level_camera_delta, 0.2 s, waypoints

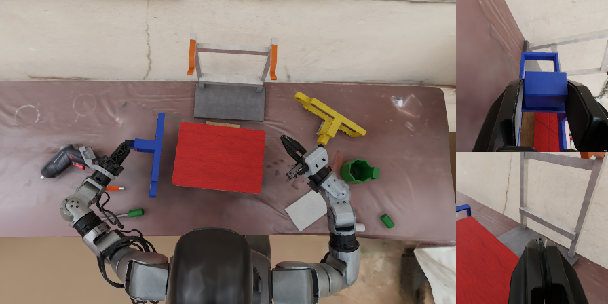R 155 641 146, -64 11 76, 76 -2 65, 0. L -274 755 154, 51 18 84, 31 -95 1, 32. Camera 860, 2 98 17, 100 -2 0

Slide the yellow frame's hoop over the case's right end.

R500500500 L512503493502503491468
